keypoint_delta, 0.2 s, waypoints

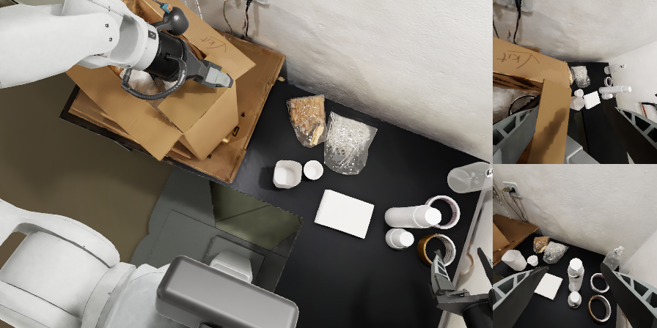R 406 759 -53, 2 59 81, 100 -1 -1, 81. L -61 714 285, 63 78 0, 69 -56 -47, 82. Camera 1102, 0 99 16, 100 0 0

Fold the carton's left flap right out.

R499499501496501499505501499 L575470438477538517463502531
